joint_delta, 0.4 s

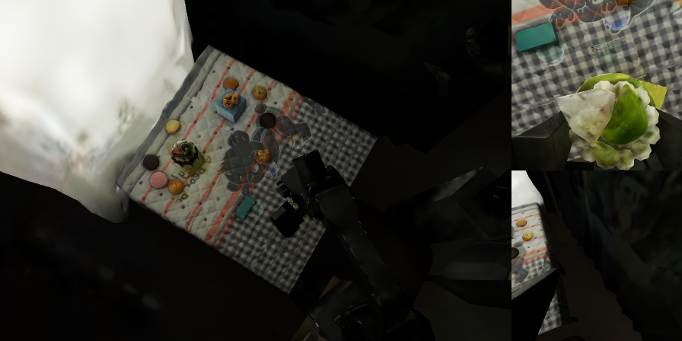R joints 1 70 75 -44 0 0, 355 -244 285, 77 1 -63, 2 -100 0, 86. L joints -16 90 68 -55 -5 -18, 314 172 104, 24 1 -97, 5 -100 0, 51. Camera 266 352 1026, 18 -15 -97, -63 -78 0

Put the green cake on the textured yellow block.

L490497496501499490458
